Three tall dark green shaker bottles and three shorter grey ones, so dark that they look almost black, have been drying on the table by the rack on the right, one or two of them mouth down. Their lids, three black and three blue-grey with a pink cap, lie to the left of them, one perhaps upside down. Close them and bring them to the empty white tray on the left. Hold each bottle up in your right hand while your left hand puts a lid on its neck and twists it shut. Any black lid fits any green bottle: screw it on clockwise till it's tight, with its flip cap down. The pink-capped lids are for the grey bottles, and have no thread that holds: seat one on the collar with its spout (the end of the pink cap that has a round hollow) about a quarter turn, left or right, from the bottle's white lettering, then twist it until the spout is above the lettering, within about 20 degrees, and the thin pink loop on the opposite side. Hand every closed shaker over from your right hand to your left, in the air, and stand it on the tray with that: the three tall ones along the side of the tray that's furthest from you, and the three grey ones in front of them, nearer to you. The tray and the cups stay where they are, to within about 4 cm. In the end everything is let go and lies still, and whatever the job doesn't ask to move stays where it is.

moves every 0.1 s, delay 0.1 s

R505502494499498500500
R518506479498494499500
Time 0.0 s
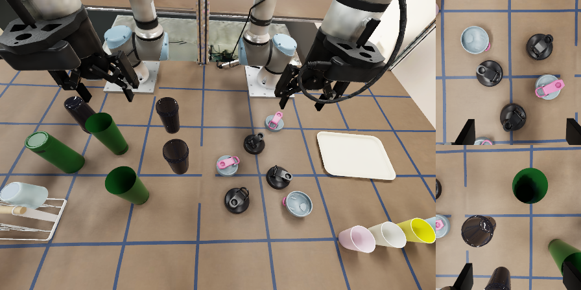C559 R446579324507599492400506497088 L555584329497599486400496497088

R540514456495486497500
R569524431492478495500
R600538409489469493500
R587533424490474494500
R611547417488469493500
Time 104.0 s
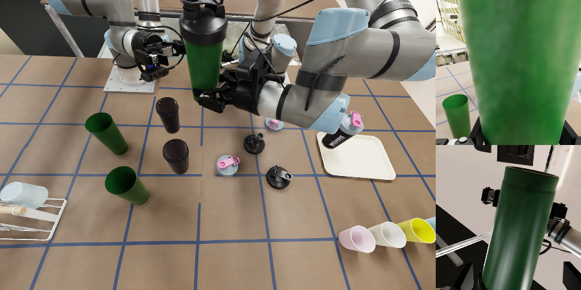C559 R485568357576474440565526572088 L493583349420528553555499584072

R499498501440521548500
R500499500439521548500
R500500500439521549500
R500500500439521549500
R500500500439521549500
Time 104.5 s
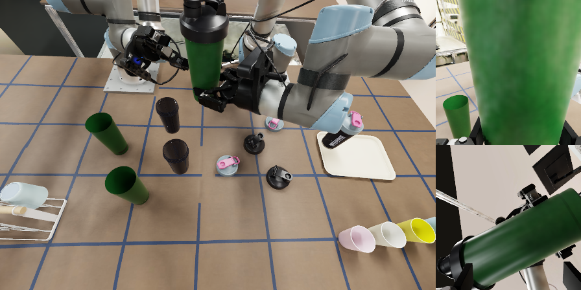C559 R485568357576474440546586522088 L493582349420528553555499584072

R500500500453516537500
R500500500468511525500
R500500500482506514500
R500500500491503507500
R500500500496501503500
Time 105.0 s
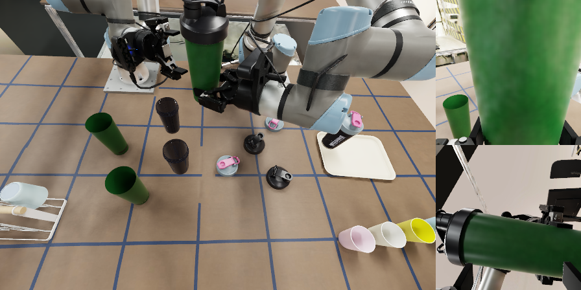C559 R485568357576474440513596475088 L493583349420528553555499584072

hold
L508504493
L530518475500497499490
L567540450499495499490
L613565426499491498490
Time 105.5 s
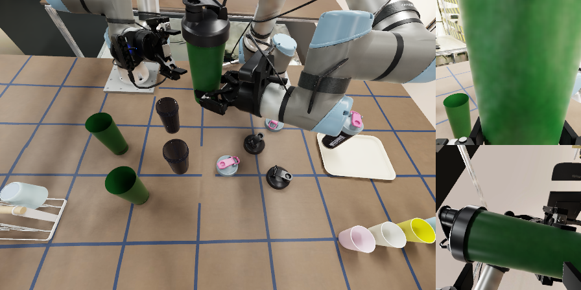C559 R485568357576474441511595472088 L496584347419528552554499584072

L602558436499492499490
L579545453499494499490
L609560450500492499490
L585546463500494499490
L636573456500491499490
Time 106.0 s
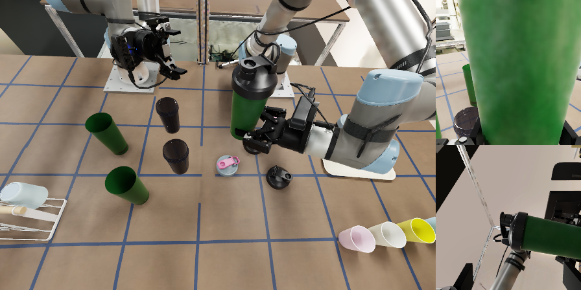C559 R485568357576474441512596473088 L524600330416529546547499588072

L610558467500493500490
L655582470500490500490
L623565481500492500490
L593549489500494500490
L624566498500492501490
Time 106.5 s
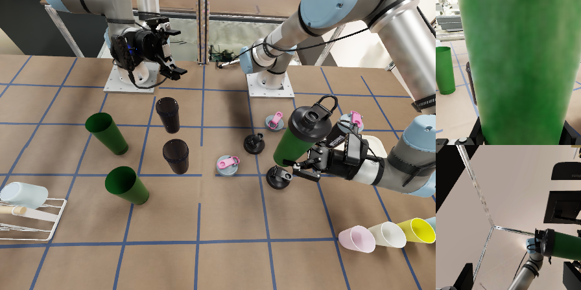C559 R485568357576474441512596473088 L561621320412529538539498592072

L597552501500494501490
L639575514500491502490
L610560515500493501490
L633575530500491502490
L601557526500493502490
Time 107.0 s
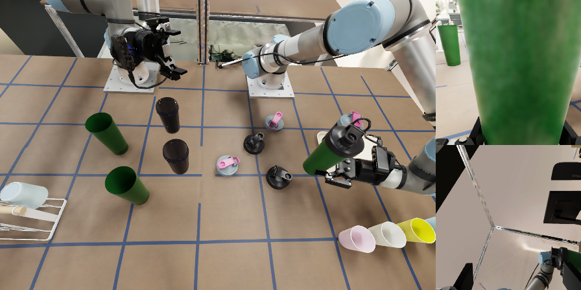C559 R485568357576474441511596473088 L595639321409528531532498595072

L611565538499492502490
L606563543499492502490
L582550536499494502490
L565540531499495502490
L541525521
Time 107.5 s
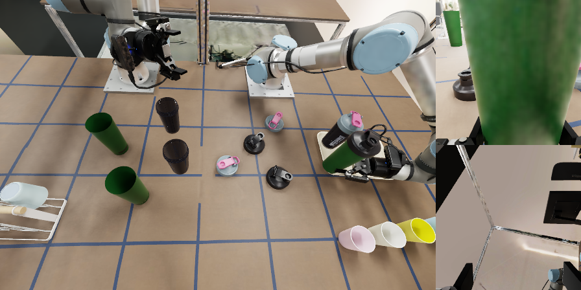C559 R485568357576474441511596473088 L626657331406526524524499597072

L524515513
L514508507
L507504504
L504502502
L503501501
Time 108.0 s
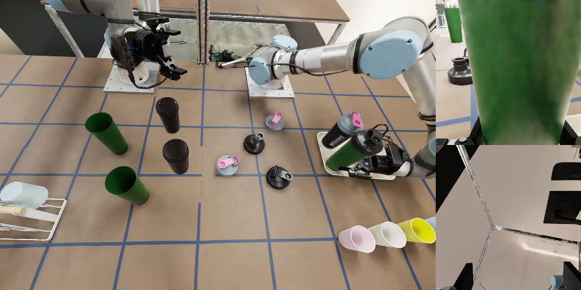C559 R485568357576474441511596473088 L634662335406525522522500597072

L502501501
hold
hold
hold
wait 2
L499499499500500500517
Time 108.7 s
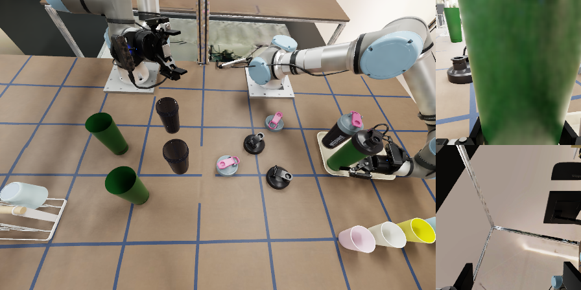C559 R485568357576474441511596473088 L634663336406525522522500597072

L499499499500500500517
L499499499500500500517
L500499500500500500517
L510489497500500500517
L522478494
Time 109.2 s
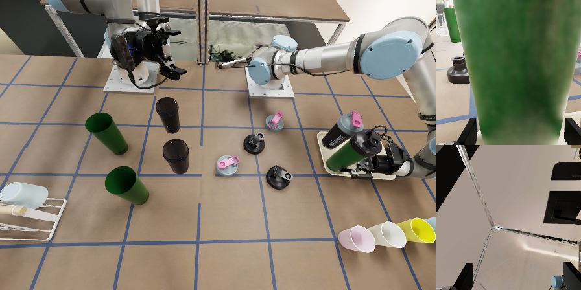C559 R485568357576474441511596473088 L634662336406525522522500597087

L532461492500500498500
L541447491499500496500
L541436492498500488500
L540428492496500482500
L536422493494500476500
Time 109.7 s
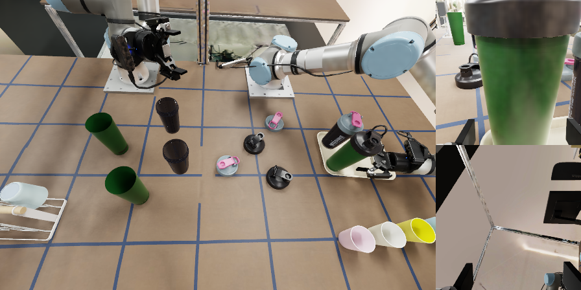C559 R485568357576474441511596473088 L643651333407529522523500597088

L533418494493500472500
L530416494493500470500
L527415495493500469500
L524414496493500469500
L521413496493500469500
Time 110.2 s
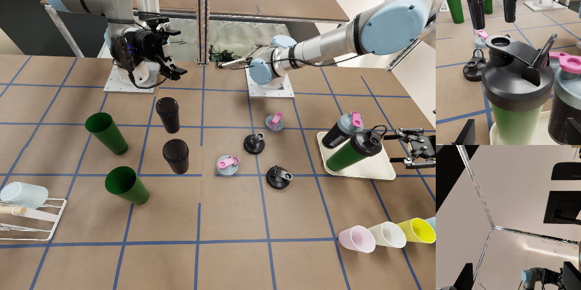C559 R485568357576474441511596473088 L653627331419555519523500597088

L519412496492500469500
L514433497494500476500
L513432497494500476500
L512431498494500475500
L512424498493500473500
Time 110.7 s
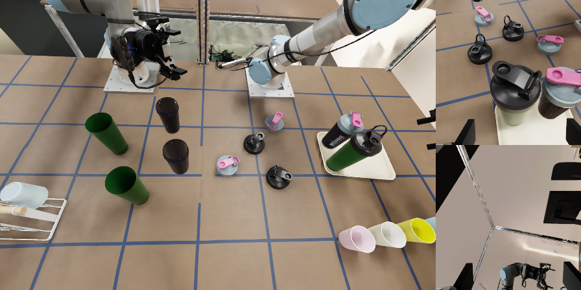C559 R485568357576474441511596473088 L658604330438577515523500597088

L509439498495500478500
L506456499496500485500
L504474500498500491500
L502486500499500495500
L501492500
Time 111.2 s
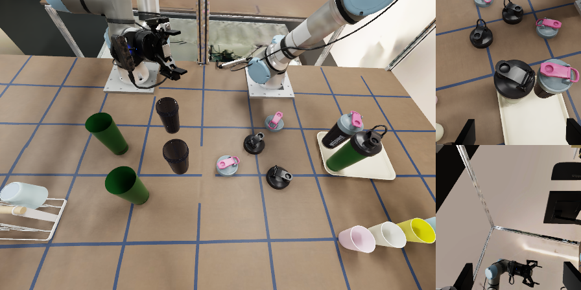C559 R485568357576474441511596473088 L661588329454588511523500597088

L501496500
L501497500
L500499500
hold
hold
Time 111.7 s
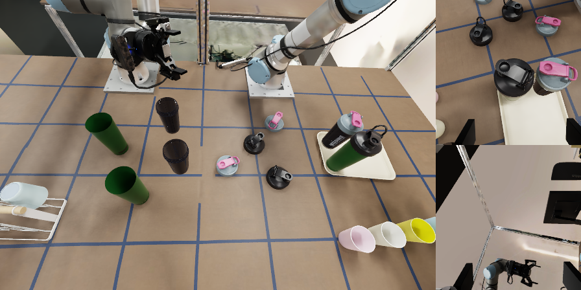C559 R485568357576474441511596473088 L661586329456589511523499597088

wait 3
R499501498499501501500
R496503494497501504500
R492508488494501509500
R485513479490501514500
R477520472486501520500
R467526465481500525500
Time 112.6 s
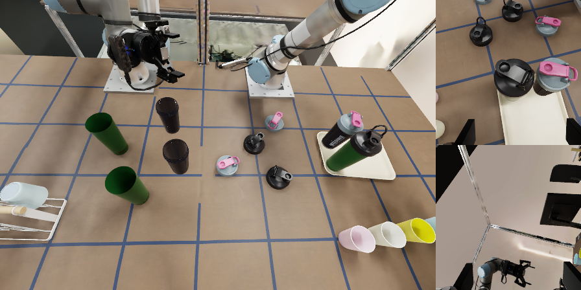C559 R483569354577476441505595468088 L661586329456589511523499597088

R456533461478499530500
R445539460475498533500
R432546461472497536500
R420552465470495538500
R408557472469494538500
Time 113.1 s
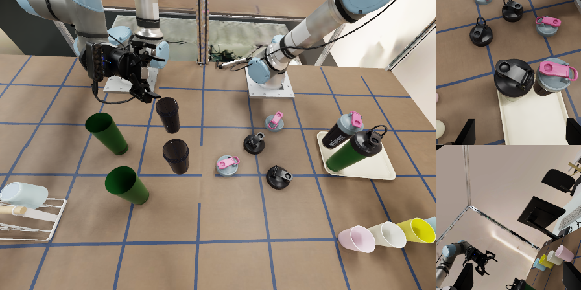C559 R470580343584488446478582447088 L661586329456589511523500597088

R397560481469492538500
R389563491469490537500
R384564503470488535500
R410548507478490526500
R409548516479489524500
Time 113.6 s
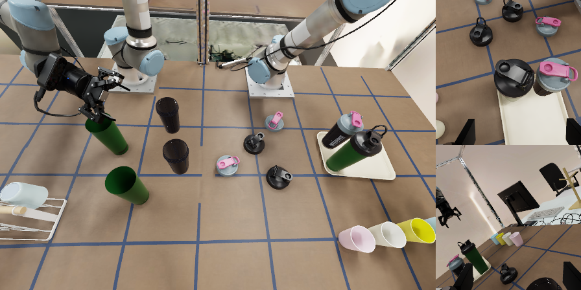C559 R440598337589506455458547423088 L661586329456589511523500597088

R409547524479489522500
R404548532479488522500
R404548539479487521500
R410545542481487519500
R421539542483488516500
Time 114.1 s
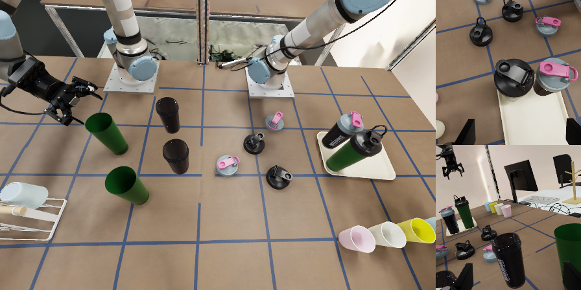C559 R412612344591519463460518410088 L661586329456589511523499597088

R435532538487490512500
R453523529490492508500
R470515520494495505500
R482509511496497503500
R491504506
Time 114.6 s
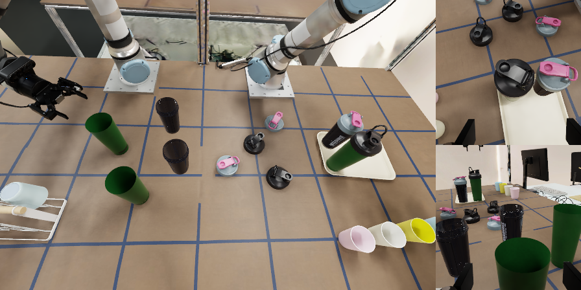C559 R394621354592525469468501405088 L661586329456589511523500597088

R495502503
R497501501
hold
hold
hold
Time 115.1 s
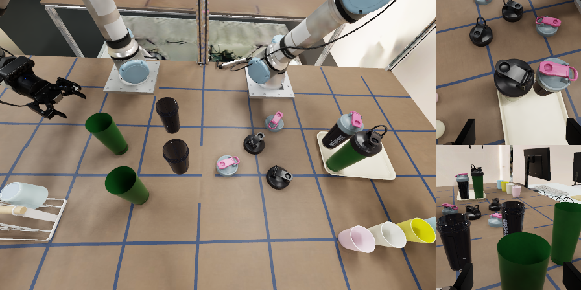C559 R393622355592526470469500405088 L661586329456589511523499597088

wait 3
R504507497
R513525488
R527548478
R543568471
R555579469
R561577472
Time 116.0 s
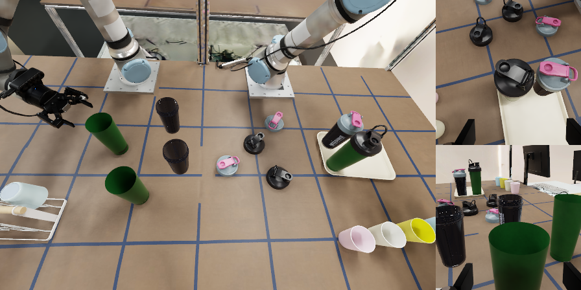C559 R397631351592526470469499405088 L661586329456589511523499597088

R554563480
R540542488
R525525494
R514513497
R507506499
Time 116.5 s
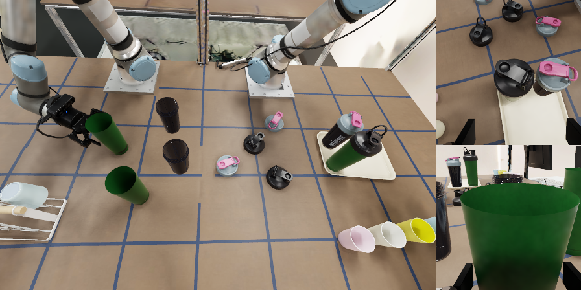C559 R411648345592526470469499405088 L661586329456589511523499597088

R504503500
R503501500
R502500500
hold
hold
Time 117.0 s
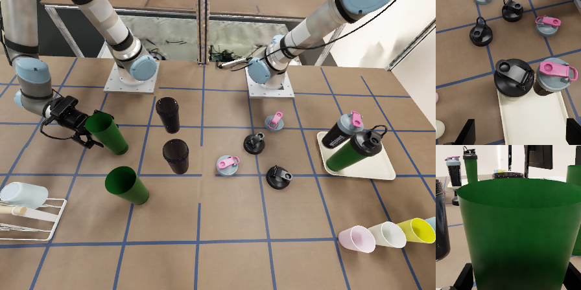C559 R412650344592526470469500405088 L661586329456589511523499597088

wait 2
L498502498
L491509493500501499500
L481519484500503496500
L466531474500505493500
L450543466500507490500
L434554460500509488500
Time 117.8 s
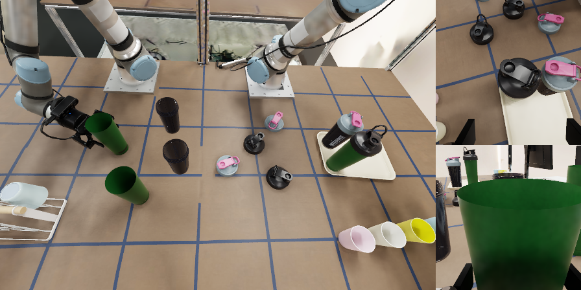C559 R413649344592526470469500405088 L657591326458590512525499597088

L418564457499510486500
L404572458498510484500
L422556469498508487500
L413559474497508486500
L404562481495508486500
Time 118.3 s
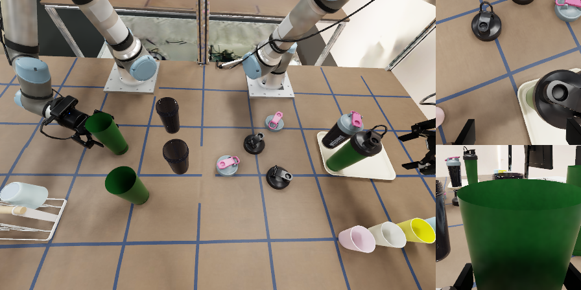C559 R412649344592526470469500405088 L635609313473595514533495594088

L391568487494509485500
L412554493495507488500
L407554500493507488500
L407553508492507489500
L403553515491507489500
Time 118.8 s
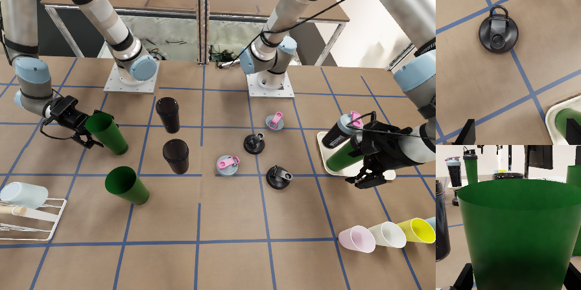C559 R412649344592526470469500405088 L607627309487599511540495592088

L404551521491507490500
L413545525491506491500
L428537524492505493500
L447527520494504495500
L466517514496503497500
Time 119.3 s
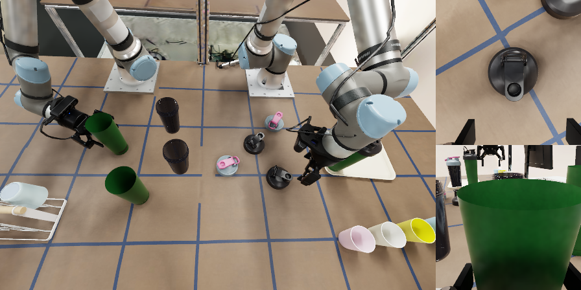C559 R412649344592526470469500405088 L580642314498600503546498589088

L480509509498502498500
L490504505
L495501503
L497500502
hold
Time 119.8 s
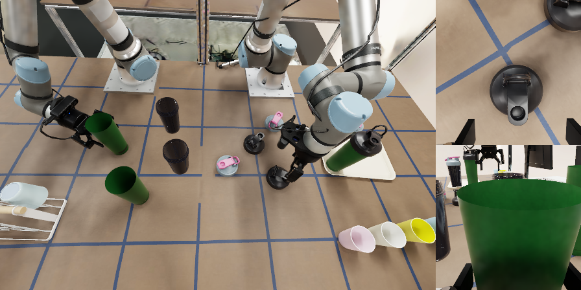C559 R412649344592526470469500405088 L574645317500600501547500588088

hold
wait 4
L501518499
L500552500
L500570502
L499563502
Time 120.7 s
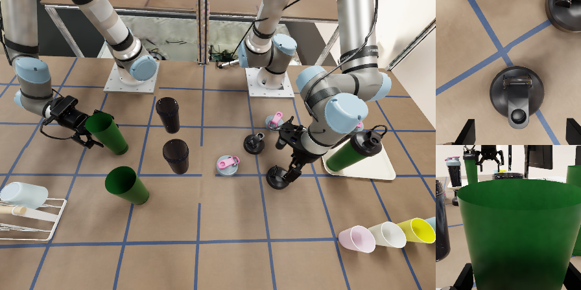C559 R412649344592526470469500405088 L573649317500600500548500588088

L500545503
L500527502
L500514502
L500508501
L500505501
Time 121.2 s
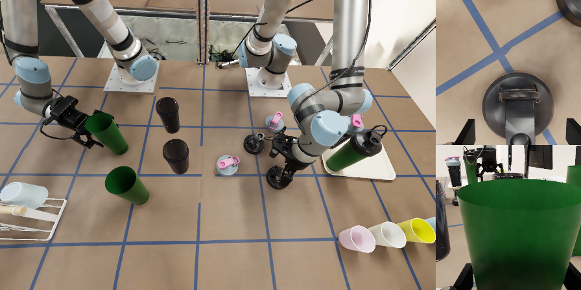C559 R412649344592526470469500405088 L573662317500600500548500588088

L500503500
hold
hold
hold
hold
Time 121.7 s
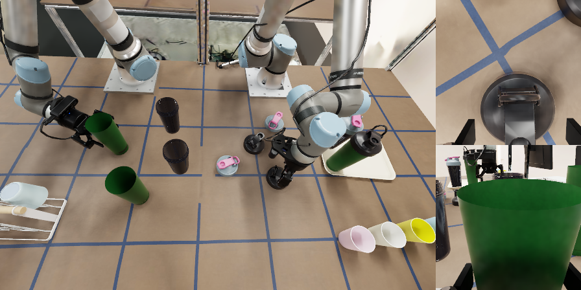C559 R412649344592526470469500405088 L573663318500600500548499588088

hold
R500500500500500500460 L500498500500500500460
R500500500500500500460 L500498500500500500460
R500500500500500500460 L500499500500500500460
hold
R500500500500500500460 L500499499499500500460
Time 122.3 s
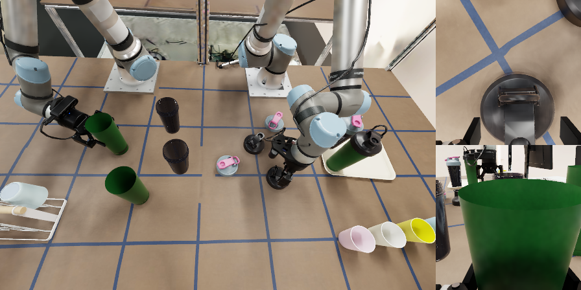C559 R412649344592526470469500405078 L573663318500600501548499588071

R500500501500500500460 L500499499499500500460
R500500501500500500460 L500499500499500500460
L500499500500500500460
R502490501 L499484502500499500460
R504481501 L497468502500499500469
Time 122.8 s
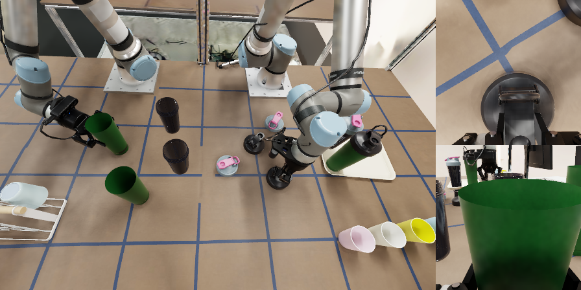C559 R412649344592526470469500405078 L573662317500600500548500588031

R511469501500498500490 L491448505500497500470
R518460501500496500490 L484433506500495500470
R529455501500494500490 L475425509500492500490
R539452502500493500490 L469421512500490500490
R550451504500491500490 L465419514500489500490
